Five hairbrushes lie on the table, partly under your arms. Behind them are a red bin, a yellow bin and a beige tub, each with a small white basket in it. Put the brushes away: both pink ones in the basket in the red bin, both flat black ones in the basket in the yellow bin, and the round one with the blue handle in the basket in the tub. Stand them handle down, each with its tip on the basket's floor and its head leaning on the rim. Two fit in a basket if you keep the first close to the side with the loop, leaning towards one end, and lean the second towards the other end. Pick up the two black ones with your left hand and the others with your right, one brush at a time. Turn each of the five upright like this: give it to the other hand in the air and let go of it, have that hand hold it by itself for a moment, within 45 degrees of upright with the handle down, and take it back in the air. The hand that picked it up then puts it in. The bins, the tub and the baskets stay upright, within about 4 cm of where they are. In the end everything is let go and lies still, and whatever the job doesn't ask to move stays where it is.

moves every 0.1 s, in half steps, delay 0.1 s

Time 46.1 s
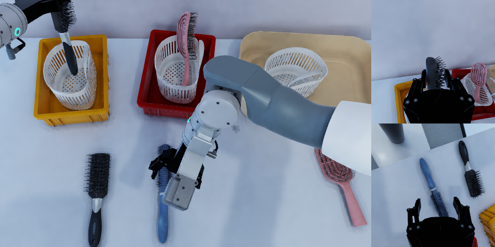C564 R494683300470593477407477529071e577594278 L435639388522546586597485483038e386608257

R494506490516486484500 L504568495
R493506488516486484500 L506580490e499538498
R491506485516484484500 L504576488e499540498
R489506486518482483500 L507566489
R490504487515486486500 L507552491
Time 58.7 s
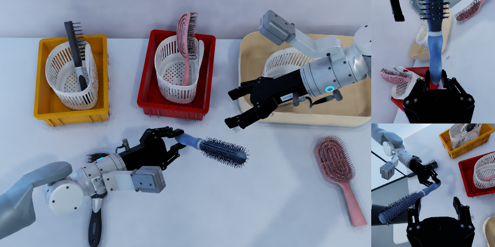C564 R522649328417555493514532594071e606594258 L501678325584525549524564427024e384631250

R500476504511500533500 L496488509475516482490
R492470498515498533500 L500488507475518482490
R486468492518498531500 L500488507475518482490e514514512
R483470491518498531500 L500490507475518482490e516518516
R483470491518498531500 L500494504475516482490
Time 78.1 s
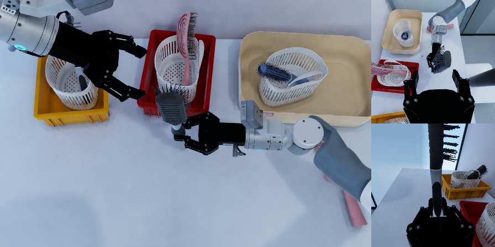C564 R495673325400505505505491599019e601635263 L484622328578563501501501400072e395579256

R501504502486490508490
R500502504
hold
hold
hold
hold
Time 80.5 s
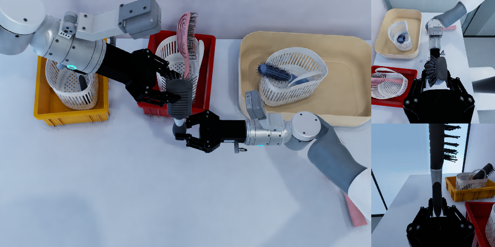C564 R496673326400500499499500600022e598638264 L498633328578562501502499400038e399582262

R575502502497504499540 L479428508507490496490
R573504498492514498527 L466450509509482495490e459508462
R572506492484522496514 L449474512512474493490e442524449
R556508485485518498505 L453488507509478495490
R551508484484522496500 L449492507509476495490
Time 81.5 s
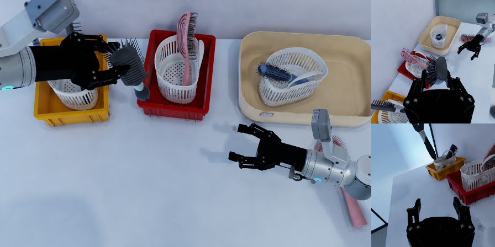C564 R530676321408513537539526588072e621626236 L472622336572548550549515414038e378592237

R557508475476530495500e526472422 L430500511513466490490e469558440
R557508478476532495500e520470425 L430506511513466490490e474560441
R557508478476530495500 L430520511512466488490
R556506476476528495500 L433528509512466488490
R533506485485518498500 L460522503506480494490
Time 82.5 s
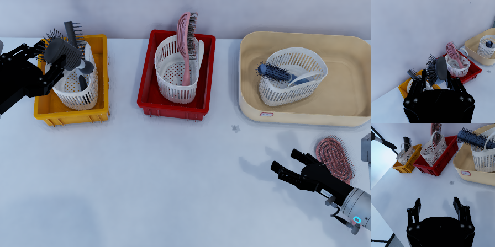C564 R554680313433537564573545551072e627612208 L443627343542527587586520452038e371609218

R545500490487512487500 L459528506506480494490
R541500487488504484500 L463528504504480495490
R556508481480504475500 L445524509510472494490
R543498491489504481500 L463528504506482494490
R533496492491502485500 L476542510502488496490
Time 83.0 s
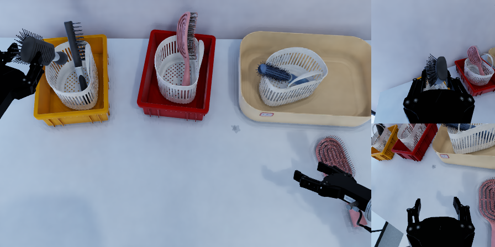C564 R568682308447559561585537538072e625607199 L430633346522517596596517476038e371611217

R542504484486502480500 L468550521505484497490
R546502487486504480500 L469562523505484497490
R544502488486504480500 L487568524502492499490
R541502487486502480500 L501576525
R544502488487502482500 L505574527
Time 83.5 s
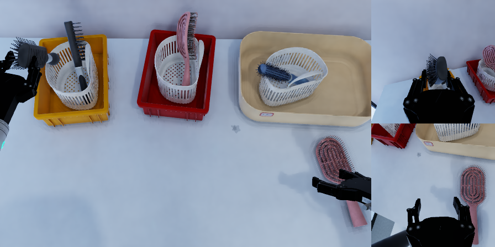C564 R578684304459574553591528532072e624605196 L424645352512512599598515487038e372609224

R531500493493502488500e498488501 L504554519e507512535
R542502492490504483500e499490503 L506552518e510518536
R552510481481504476500 L506562522
R544504488486502480500 L507556519
R537502492488502484500 L509544515
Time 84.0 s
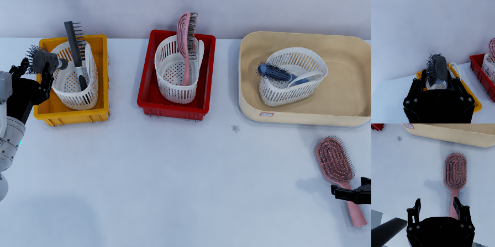C564 R589685300473586544595516527072e624604196 L424658358512512599598515486038e374611235

R538504489488504484500 L505536513
R533502492491502485500 L506534510
R526502494491502489500 L505528509
R519500496493502492500 L504520507
R517500497496502493500 L503516505
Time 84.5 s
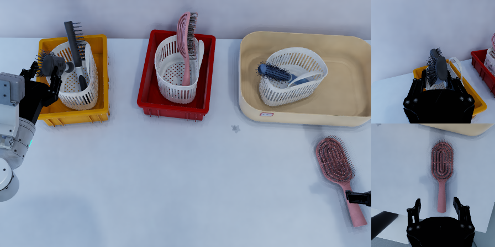C564 R597686298485592536597506524072e625605197 L425666361512512599598516486038e377613242

R517502497496500493500 L502514503
R516502495496500493500 L502514503
R514502496494502494500 L502514503
R513502495494502494500 L502516503
R512502497e500488507 L501514502
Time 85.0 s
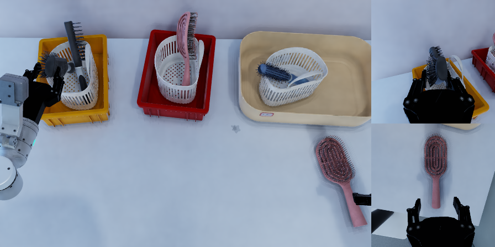C564 R601687297491594532597501523072e625605199 L426668362512512599598516486038e378613244

R506500499e500486504 L500508500
R504504495
R503502498
hold
hold
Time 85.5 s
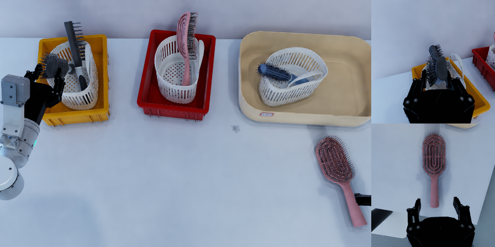C564 R602687296492595531597501523072e625604200 L426670363512513598598516486038e378614245

R500530507499502498475 L500500500499500498536
R496558516499502498475 L500500500500500500536
R489564513497502499484 L500498500500500500530
R493564516 L500500500500500500510
R491570517
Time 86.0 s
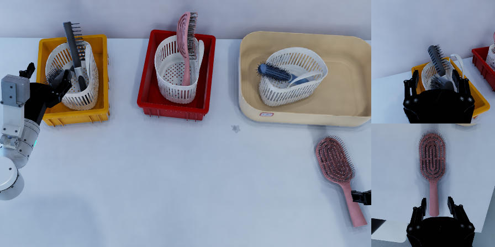C564 R602696300494595532598499521047e626607205 L426670363512513598598515486072e378614245

R493572516498502501500
R494554510 L500496484
R497538507 L498492469
R497530507 L491490457
R497530507 L488490453
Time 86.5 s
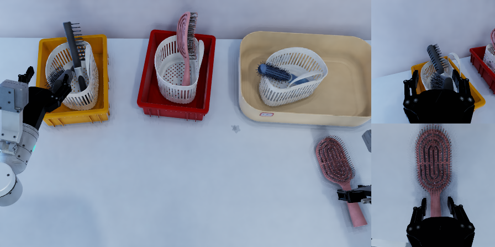C564 R600710304494595531598499520047e627613212 L426669358513513598598515486072e377614242

R499518503 L492490451
R500508500 L495490452e482506446
R500502500497500499460 L505490453500502496500e484508446
R499502498497500499460 L509496453498504492500
R499500503500500500467 L523498456498508492500
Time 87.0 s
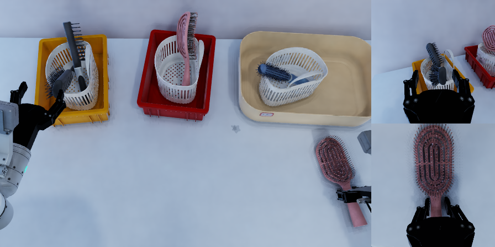C564 R600713304494595530598499520027e627615214 L426666346514512598598514484072e373614230

R501498502500500500480 L531496463498510492500
R500500500500500500480 L538502470497512490500
R500500500500500500480 L541502475497512490500
R500470500 L534504480497510490500
R498440501 L529504483498508492500
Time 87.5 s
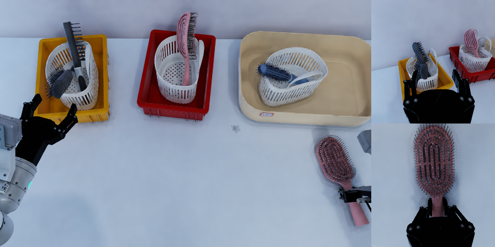C564 R600712304494595530598500520022e627615214 L436665339525513596596505474072e372614226

R499424505 L527506486498508492500
R482428509508498502490 L530506484498508492500
R466434513512496504490 L531504486496508493500
R457438514513494506490 L533504485496508493500
R473460509509496504490 L520502490500506496500
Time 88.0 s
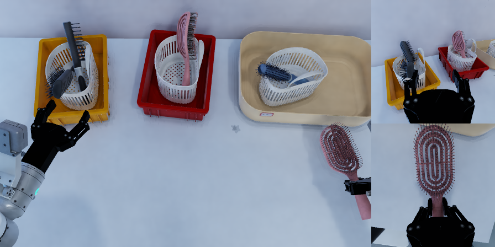C564 R596695305491594534598501521022e627611209 L443665335533512594595498467072e372614226

R462474511512494504490 L520504490500506496500
R444476515518492508490 L523506488497506495500
R432474515521492511490 L530504487497508495500
R454484509513494506490 L522502489498506497500
R452484510513494506490 L522504489499506494500
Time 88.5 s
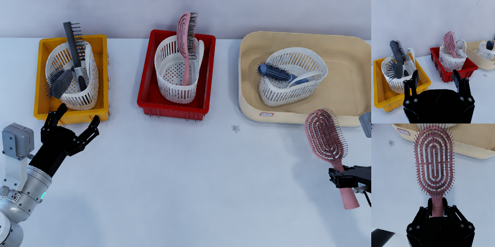C564 R583687310483586547596504527022e626609207 L449665333539512591592494462072e372615227

R439480515517492509490 L527504486498508492500
R429478514518490510490 L530506487497508495500
R451486508513494506490 L520504490498506497500
R450488506513494506490 L522504489497506495500
R438482514517492509490 L525504487498506492500
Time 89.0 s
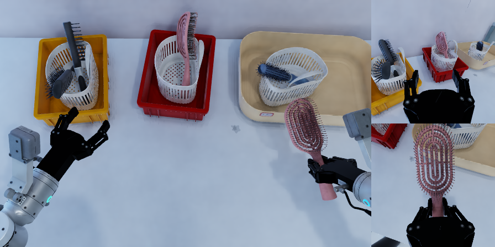C564 R571682314475578558594506533022e627610207 L454665331544511589590490457072e372615228

R427478513519490512490 L531504486498508492500
R449486507512494509490 L523506488498506497500
R450488506511494507490 L522504489498506497500
R438482514517492509490 L527502486499508494500
R427480513518490510490 L530502484498508492500
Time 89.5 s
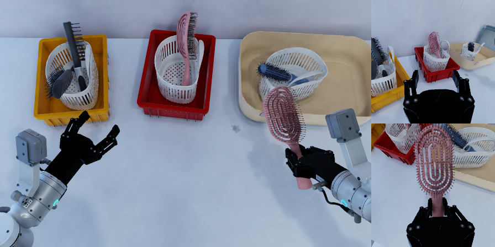C564 R555676319465564568591507540022e627613212 L461665328550509586586484451072e373616231

R449488507511492507490 L522504489497506495500e501510502
R449486507511492507490 L522504489498506497500e501510502
R438480514517492509490 L523506488497506495500
R428478512518490510490 L529504485498508492500
R448488506511492507490 L520500490499506494500
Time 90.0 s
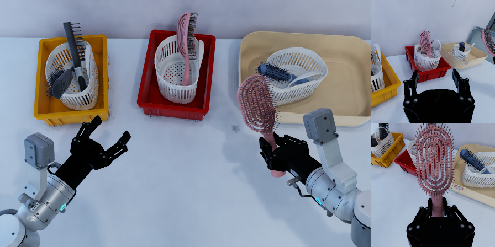C564 R542671322457552574588507547022e626618218 L466666325555508583582480447072e374617232

R449486507511492507490 L519502493498506497500
R440480512515490510490 L524502490499506494500
R432480515516490511490e486554532 L528502488499508494500
R453488512511494507490e489546521 L520504490498506497500
R454490509510494508490 L519504493498506497500
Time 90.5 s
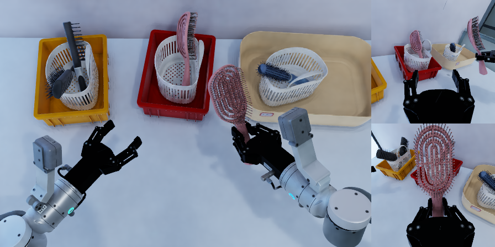C564 R527666326447538576583506555022e624626226 L472666323561506579578475442072e375618235

R442482516515492510490 L524502490499506494500
R430478516516490511490 L528502488499508494500
R452488510510492506490 L520504490497506495500
R453486512511492507490 L519502493499504494500
R442478516515492510490 L524502490499506494500
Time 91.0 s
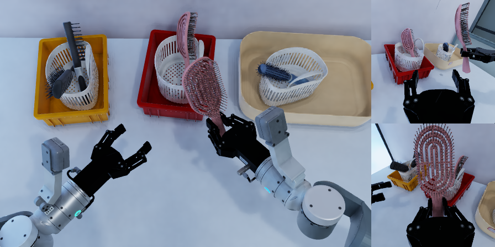C564 R514661329440525576579505561022e620636233 L478666320565504576573471439072e376619238

R436480515515490510490 L528502488499508494500
R453484512511492507490 L521500492500506496500
R462488511509496507490 L515502494499504498500
R464488510510496506490 L511502496499504498500
R467490508508494505490 L511502496
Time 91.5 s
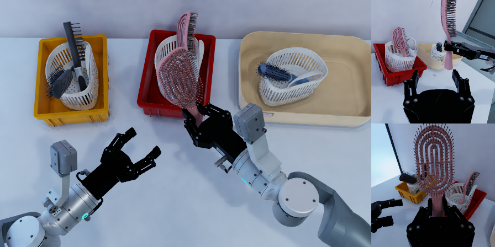C564 R500657333433511574574502567022e613643241 L483666318569502572568468435072e377621241

R475492505505496504490 L510502497498502497500
R481492504507498503490 L508500498
R483494503 L506500499
R486496504503498501490 L504500500500502500500
R486494504504496502490e488516503 L505500497
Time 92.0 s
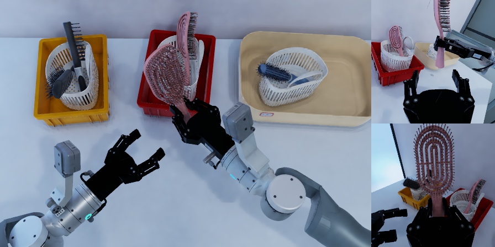C564 R495655334431506573573500569022e610647244 L485666317571501571567466434072e378621241

R486496504e488516503 L504500500499502498500e501510497
R489498504502500503490 L506500499
R492498502 L500504500
L498504501
hold
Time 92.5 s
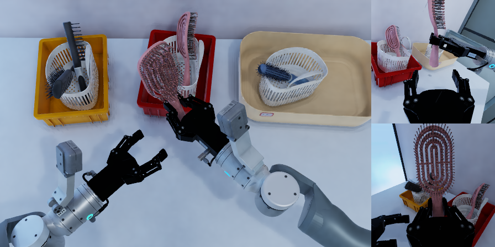C564 R493654335430503572572500570022e608649245 L486666317571501570566465433072e378622242

hold
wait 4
L521500520502500499479
L542498540502502499479
L551494539501504497487
L550494540
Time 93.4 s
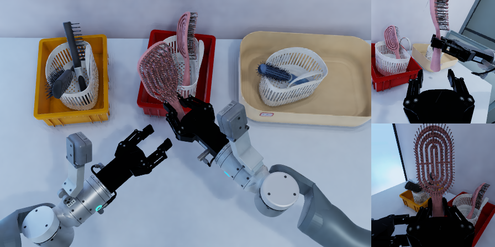C564 R493654335430503572572500570022e608649245 L491666322571500570566465433052e381624247

L552492544
L544492534
L532492523
L516496511502502499460
L508496505502502499460
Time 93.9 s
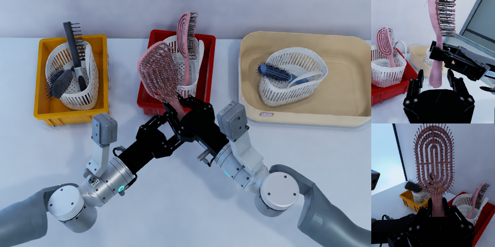C564 R493654335430503572572500570022e608649245 L500666330572500570565465433045e388626256

L503496501500500500463
L503496501500500500476
L503496501502500499476
L503496501502502499476
R518500480500498500540
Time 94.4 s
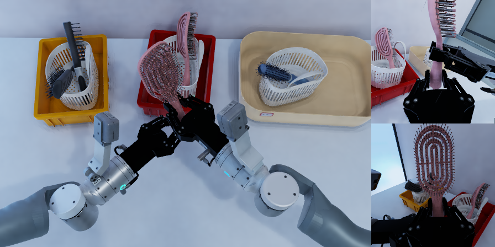C564 R493654335431503572572500569022e609648244 L500666331572500569565465433025e388626257

R538498461499498498540
R548488455498490492540 L498502501504506502490
R548472455495482487524 L499504498507514503490
R542472473497488488511 L496508500505512504490
R524464490498482485500 L495512499508518505490
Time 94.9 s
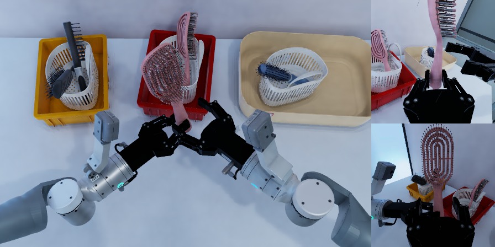C564 R503650325425510565565498576071e618638236 L501666330577498564560468427025e388626257

R515460498493472481500 L497514495512526504490e497508495
R522444510497472479500 L493518500513526506490e501510497
R523446512496472477500 L493518497513528506490
R522444513496472477500 L497518495514530508490
R519442512495472480500 L498516497513528506490
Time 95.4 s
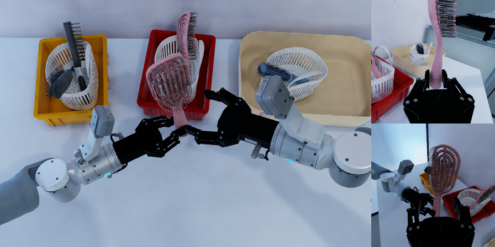C564 R506642323414529541542495591072e620629238 L501668328590496543541479411025e389627257

R518442510495472480500 L499514498513528506490
R518444510495472480500 L499514498513528506490
R511462510498484489500 L498508501508516505490
R509466511499488491500 L499506503507514503490
R508474502495482487500 L500508496509520504490
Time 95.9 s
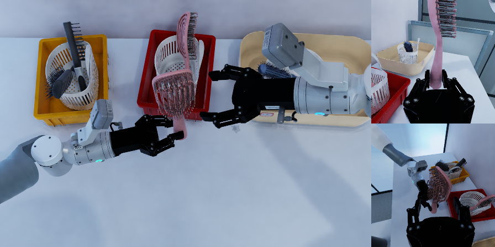C564 R510632324413545519519495598072e616623249 L500671327598497522521490403025e393628261

R509466507496484489500 L500508500508518502490
R506478506498492492500 L502506499504510502490
R506482506499494494500 L502506499504508502490
R505484501499490494500 L500506496504510502490
R505482504499490494500 L501504497504510502490
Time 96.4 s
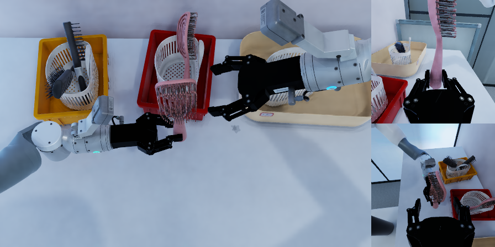C564 R511627324415553507507498600072e611618256 L500673326600499509509497400025e397629265

R505484504499492494500 L501504497503510501490
R505484504498492492500 L501504497503510501490
R504484502497492495500 L501506497504508502490
R502488503 L502506499
R502496503e500486500 L499502498
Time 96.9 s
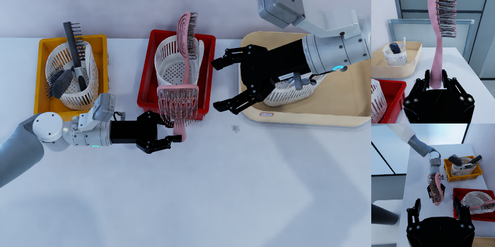C564 R512623324418557499499500600072e608614260 L500673326600500502502500400025e400630267

Re502488499 L501502497
R502500503
hold
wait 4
R478518494512502500500
R457538486524504502500
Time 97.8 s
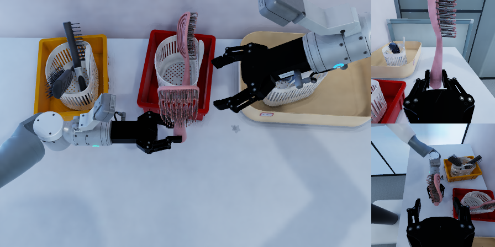C564 R512624325418557501500498600072e608613260 L500674326600500501501500400025e400630267

R466532478514498501500
R468528486
R456530501
R456532496
R466526494
